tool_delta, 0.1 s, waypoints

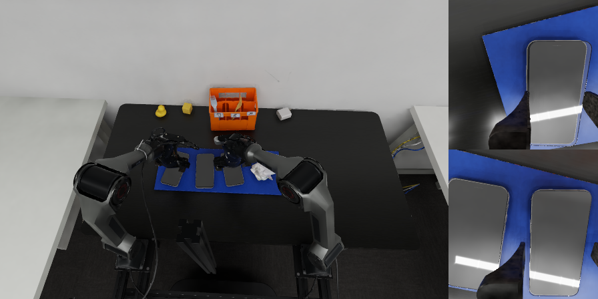R 26 890 431, -3 99 15, 99 0 17, 83. L -198 891 431, 4 99 16, 96 0 -28, 68. Camera 921, 0 87 49, 100 0 0

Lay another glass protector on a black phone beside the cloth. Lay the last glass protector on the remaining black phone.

R500500497500500500501 L500500500500500499515
